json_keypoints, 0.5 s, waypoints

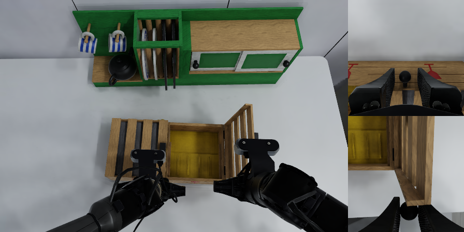R 193 -164 194, 17 -2 -98, -8 -100 0, 18. L 209 51 78, 17 -2 -99, 9 100 0, 33. Camera 137 -3 799, 35 -1 -94, -5 -100 0
{"right": {"points": [172.0, -161.4, 311.8, 194.2, -144.7, 193.5, 191.1, -182.4, 193.7]}, "left": {"points": [189.0, 52.7, 196.2, 211.8, 77.5, 77.9, 207.1, 24.3, 77.9]}}

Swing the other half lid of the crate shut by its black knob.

{"right": {"points": [182.6, -37.5, 272.0, 204.8, -21.7, 154.0, 201.9, -53.7, 153.6]}, "left": {"points": [200.7, 166.5, 262.5, 224.2, 191.8, 144.4, 219.3, 137.8, 144.3]}}
